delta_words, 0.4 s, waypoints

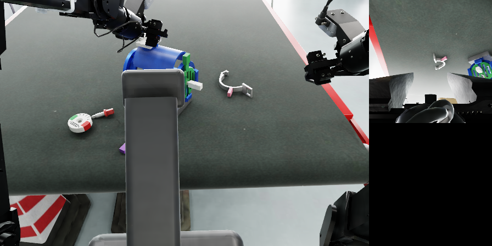R 273 304 488, -19 77 62, -95 1 -30, 60. L -91 308 688, 38 60 71, -88 -1 48, 44. Camera 507, -1 66 75, 100 1 0

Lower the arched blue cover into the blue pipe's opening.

R right 0 tipaway 0 open 1 L down 15 near 2 tipaway 0 close 44
